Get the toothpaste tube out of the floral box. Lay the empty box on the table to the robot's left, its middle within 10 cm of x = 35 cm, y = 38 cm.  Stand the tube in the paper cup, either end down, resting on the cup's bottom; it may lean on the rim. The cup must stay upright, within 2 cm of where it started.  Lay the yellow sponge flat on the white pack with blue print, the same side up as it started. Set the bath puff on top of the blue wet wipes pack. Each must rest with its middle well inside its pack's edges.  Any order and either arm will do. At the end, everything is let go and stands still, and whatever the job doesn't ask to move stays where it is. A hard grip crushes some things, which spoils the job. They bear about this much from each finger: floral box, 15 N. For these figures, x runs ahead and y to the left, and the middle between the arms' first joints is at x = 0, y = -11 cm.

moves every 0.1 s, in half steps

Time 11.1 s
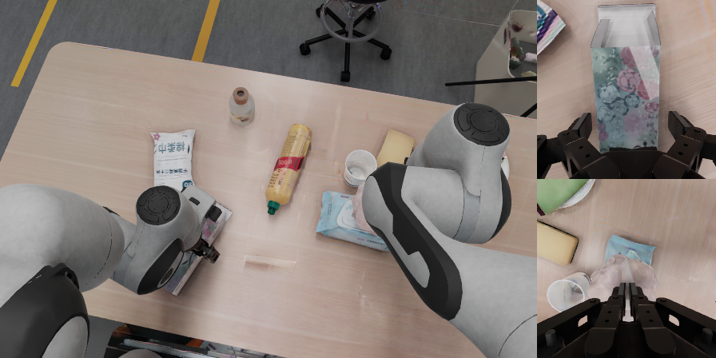C569 R567704314500600500498500400005e556582211 L457747302500600500584500446085e436587255

hold
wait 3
R500520500 L500500500500498500473
R498540500 L500500500500498500473
R498550498 L500500500500498500474
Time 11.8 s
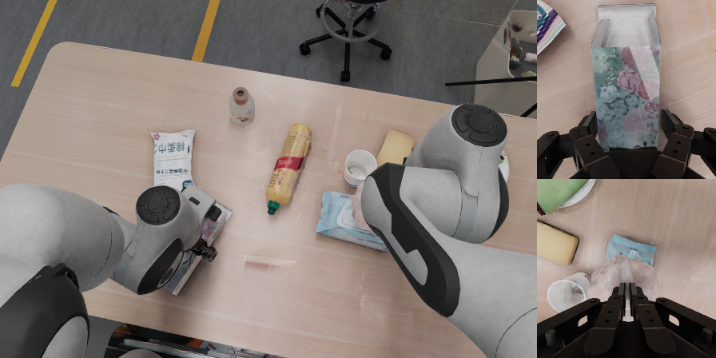C569 R567706314500600500497500400005e556582213 L457747302500600500584500446064e436587255

R499552494 L500500500500500500489
R499538492
R499520492
R499506492500500500530 L507480503498496500500
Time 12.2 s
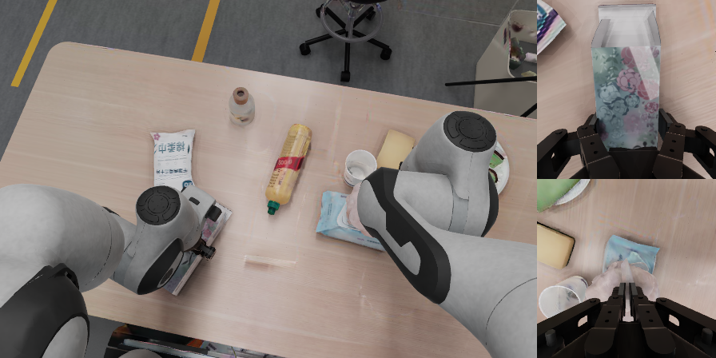C569 R567711315500600499497499400005e556583217 L457747302500600500584500446058e436587255

R497502493502500500530 L513460504496492503500
R497500493502500500529 L528454509491480504500
R499500492502500500516 L540454519487470506500
R499500492 L554460527483462507500
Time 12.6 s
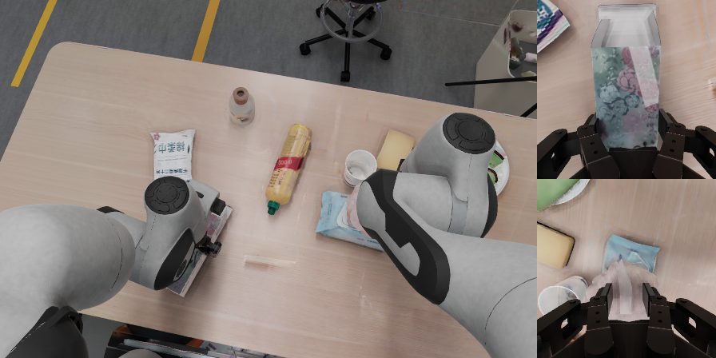C569 R567712314500600500497500400035e556583217 L460742302498600495590500456058e439585248

R499498494 L566470528481456506500
R499496496 L578478528478452504500
R499494496 L584482525476452502500
R501464506500496500540 L585488521475454498500
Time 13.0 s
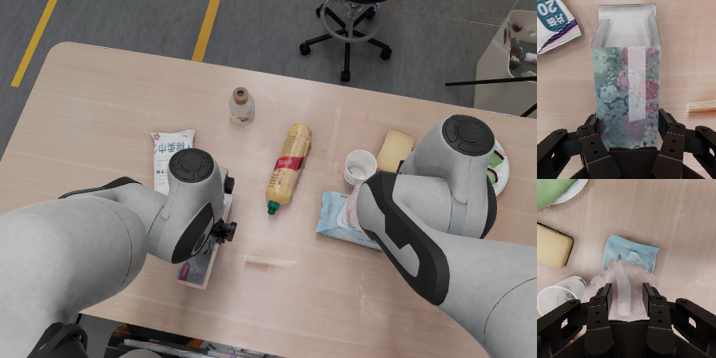C569 R567712314500600500497500400036e556583217 L467736305494599487598503478058e440585247

R505436513500492500540 L585496517473456497500
R505426515500490500540 L574506513477466496500
R509438529498476500536 L560506503467478496500
R516460542498464498523 L546502494458488494500
